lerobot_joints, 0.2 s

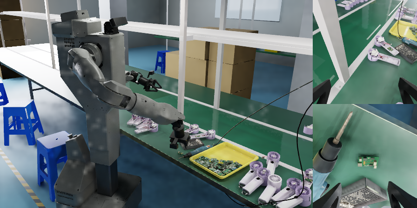R joints -78 -42 110 88 137 32 -35, 584 -104 57, 4 32 -95, -99 11 -1, 60. L joints -55 1 16 -153 12 30 7, 298 283 270, 94 0 -35, 1 -100 3, 89. Camera 973 -1587 879, -33 88 -34, 94 35 0
{"right_j1.pos": -77.5, "right_j2.pos": -41.8, "right_j3.pos": 110.2, "right_j4.pos": 87.6, "right_j5.pos": 137.4, "right_j6.pos": 32.0, "right_j7.pos": -34.5, "right_grip.pos": 67, "left_j1.pos": -54.8, "left_j2.pos": 1.0, "left_j3.pos": 15.6, "left_j4.pos": -153.1, "left_j5.pos": 12.5, "left_j6.pos": 29.9, "left_j7.pos": 6.5, "left_grip.pos": 99}

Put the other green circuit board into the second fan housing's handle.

{"right_j1.pos": -75.7, "right_j2.pos": -41.5, "right_j3.pos": 108.6, "right_j4.pos": 86.7, "right_j5.pos": 138.6, "right_j6.pos": 32.5, "right_j7.pos": -35.4, "right_grip.pos": 68, "left_j1.pos": -54.8, "left_j2.pos": 1.0, "left_j3.pos": 15.6, "left_j4.pos": -153.1, "left_j5.pos": 12.5, "left_j6.pos": 29.9, "left_j7.pos": 6.5, "left_grip.pos": 99}
